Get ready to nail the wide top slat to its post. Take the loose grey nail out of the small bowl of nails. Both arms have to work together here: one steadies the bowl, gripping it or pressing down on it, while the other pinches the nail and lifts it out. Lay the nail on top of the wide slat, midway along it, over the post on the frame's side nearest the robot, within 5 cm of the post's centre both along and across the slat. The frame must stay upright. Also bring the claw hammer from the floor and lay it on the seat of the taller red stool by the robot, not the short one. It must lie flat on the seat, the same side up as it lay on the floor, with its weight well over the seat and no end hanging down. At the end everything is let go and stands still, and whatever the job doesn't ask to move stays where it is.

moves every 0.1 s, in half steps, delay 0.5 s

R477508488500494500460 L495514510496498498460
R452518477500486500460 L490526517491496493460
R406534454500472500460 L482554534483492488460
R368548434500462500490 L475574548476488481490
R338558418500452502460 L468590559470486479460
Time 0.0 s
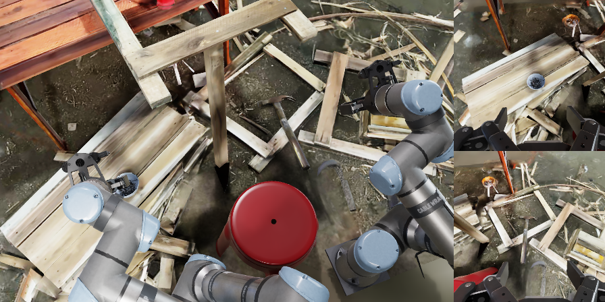C565 R589765413482586548594500535087 L415769351484589543593499537088

R321564408500448502470 L465600567466484476460
R311568403498444502479 L464606571464482476466
R308570399498444502479 L462608572462482476467
R305572401500442500493 L462610574462482476469
R305572403500442500500 L462610574462482476480
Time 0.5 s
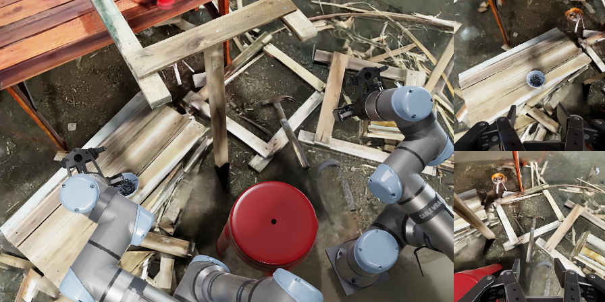C565 R579768408478586545590500544051 L414775354488592537592497539057

R301574408500442502500 L464612575463482474494
R300576414502444502500 L464612573463482474500
R295578424502444504500 L464612573463482474500
R294580432504446504500 L464612573463482474500
R291582441504446504500 L464612571465482474500
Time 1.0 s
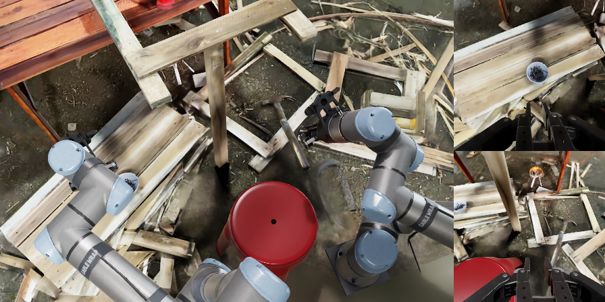C565 R550778394465586537573501568025 L408790364498598518587493548018

R290584451505448507500 L466612571465482474500
R289586461505448507500 L473612563464484476500
R288586471507450509500 L480612556466484478500
R289586481507450509500 L489612543468486480500
R288586491509452511500 L498610534470486483500
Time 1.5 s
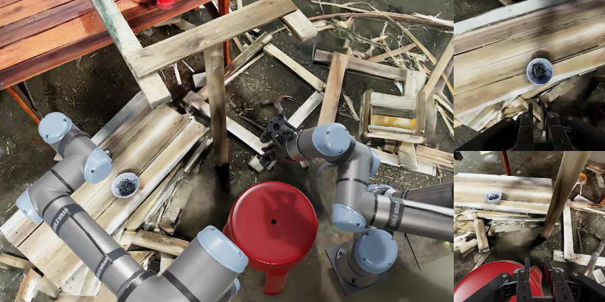C565 R520789383454585525551501586025 L403807375511599499581492558015

R287586497509454511500 L508608521471488485500
R286588503509454513500 L515604512473490487500
R286588505509454513500 L521600506475490489500
R286588507509454513500 L524598501477492489500
R288588507509456513500 L524588499479492492500
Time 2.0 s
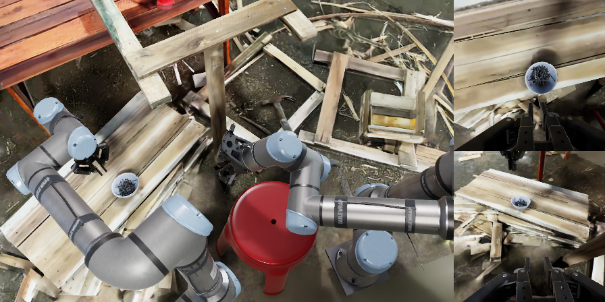C565 R488802377446583514526500597025 L399824384523596483575493566015

R288588509511456513500 L522580498483494492500
R302594507509460511500 L518562498487496495500
R316600505509462511500 L514548498488496495500
R345606500507468509500 L510532499492498497500
R370610496507474509500 L506520499
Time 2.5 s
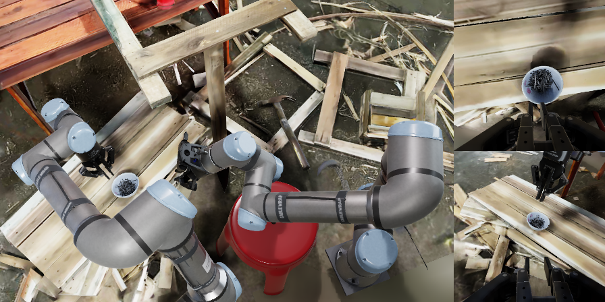C565 R456814377439579504502496600025 L401839386531591472571498571015

R394610495505480507500 L504512498
R408612492505484507500 L502506500
R430594493504488504500
R447576492502492504500
R464552494502494502500
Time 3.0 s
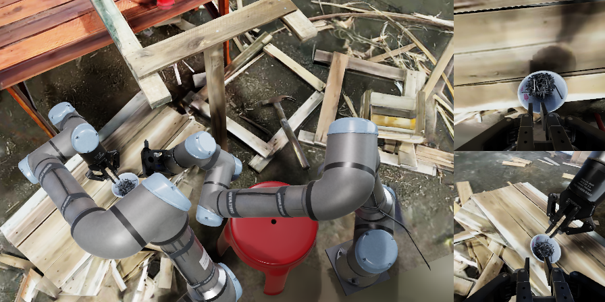C565 R425830378434575494480491598025 L404848386534588466569501572015

R478532496
R488518499
R494510499
R496504500
hold
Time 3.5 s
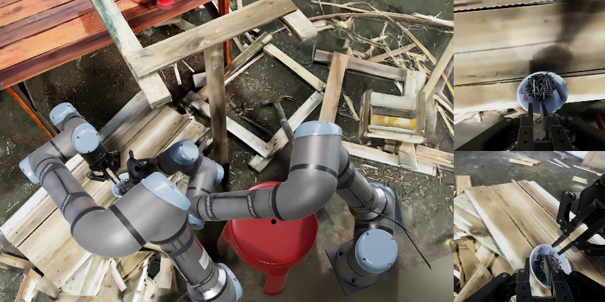C565 R414843377433573491474489596025 L404849386535587466569501573015

hold
hold
R492520495
R487538493500500502500
R481554488
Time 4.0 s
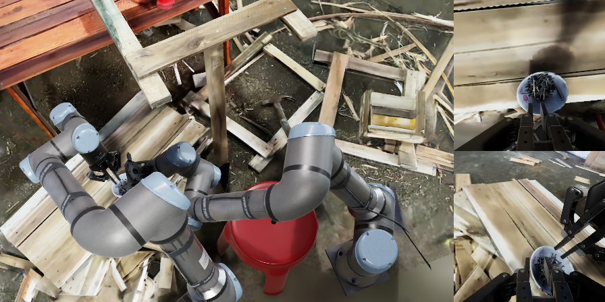C565 R412846377432573490473488596025 L404849386535587466569501573015

R477564488
R481558490
R483548490
R488532495
R492520497
R496510498
R498506500
hold
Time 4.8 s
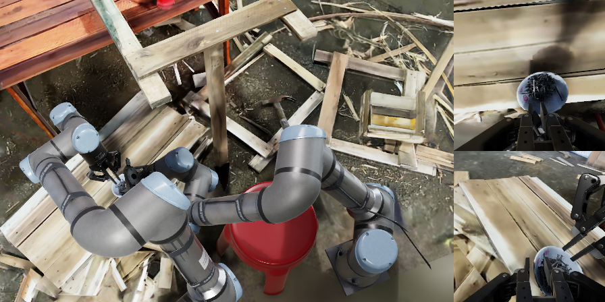C565 R410853375432573490473488596025 L404849386535587466569501573015

hold
hold
hold
R500498500500500502474
R500498500500500502474
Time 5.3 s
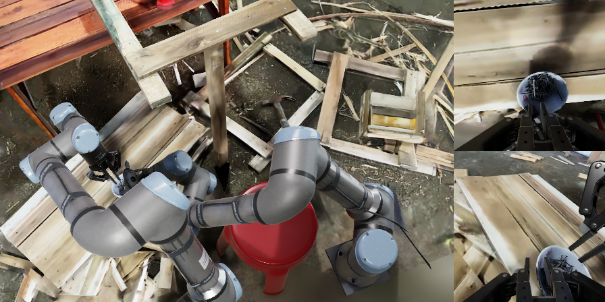C565 R408857374432572490473488596025 L404849386535587466569501573015

R500498500500500502474
hold
R502502500500500500490
R502502500500500500493
R502502500500500500493
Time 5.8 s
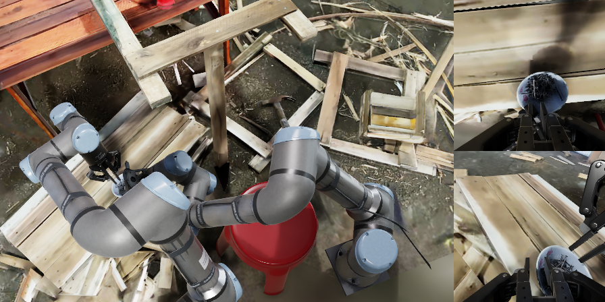C565 R408857374431572490473488596025 L404849386535587466569501573015

R502502500500500500493
hold
hold
hold
hold
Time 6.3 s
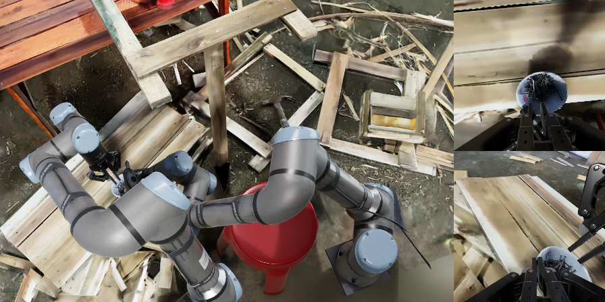C565 R408856374431572490473487596006 L404849386535587466569501573015

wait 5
L502514498500498502500
L503530494500494502500
L507554491500492504500
L509572489500490504500
L509576487500492504500
L509574487500494502500
L509558491
L507546493
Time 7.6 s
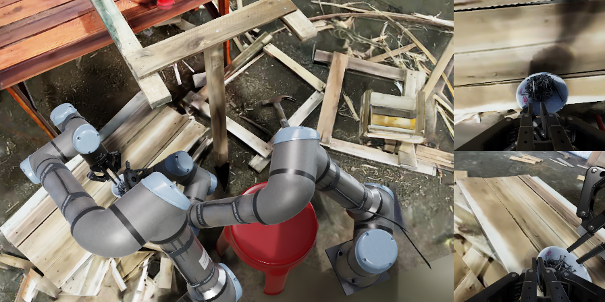C565 R408856374431571490473487596006 L404850386534588466568502573015

L505530494
L502520496
L502512498
L500508498
L500506498
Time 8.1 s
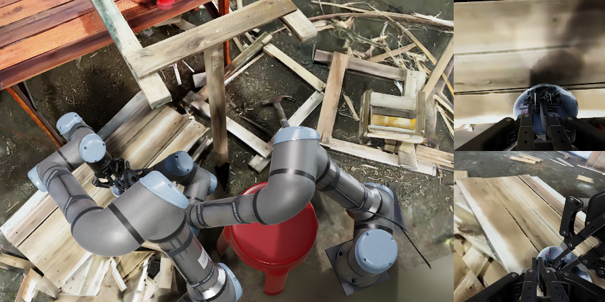C565 R408856374431571490473487596006 L405860384534588467566503575015

hold
hold
hold
hold
hold
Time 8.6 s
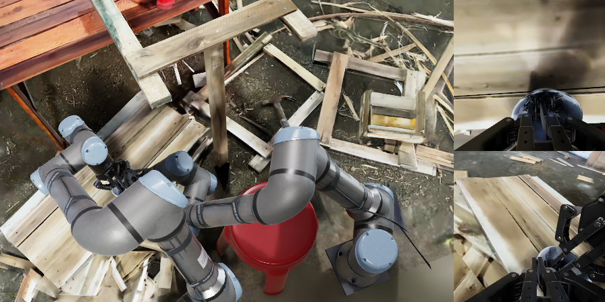C565 R408856374431571490473487596006 L406863384534588467566503575015

hold
L500502500
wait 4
L500502500500500500486
L500502500500500500486
L500502500500500500486
hold
L500500498498500500492
L500498500
hold
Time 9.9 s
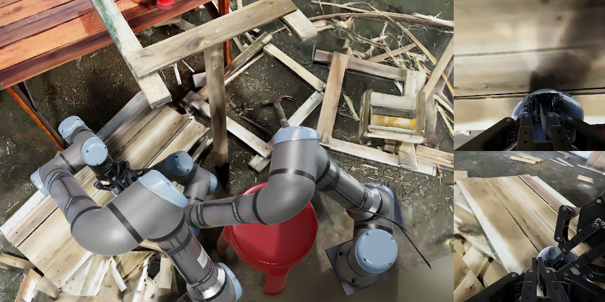C565 R408856374431571490473487596006 L406863384534588467565503576015

L500496500
L498482502
L495468506
L491438511
L486410517
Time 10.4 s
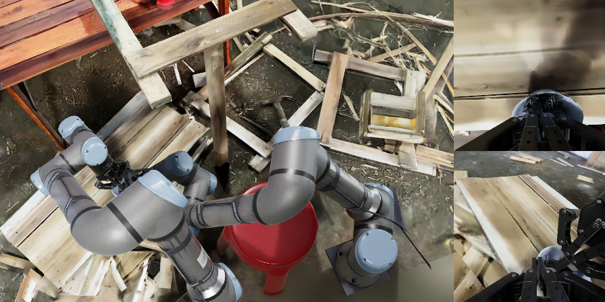C565 R408856374431571490473487596006 L406863384535588467565503576002

L484400518
L484396518
L486414515
L491432513
L493454507
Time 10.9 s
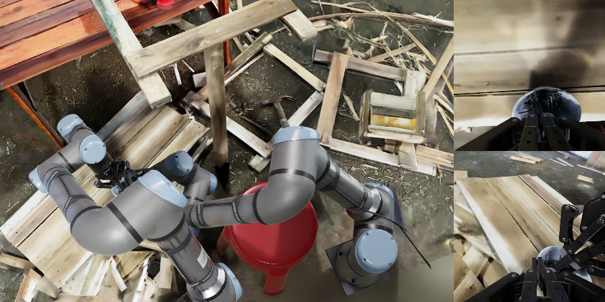C565 R408856374431571490473487596006 L405860384535588467565503576002

L497470506
L498482504
L500488502
L500492502
L500494502
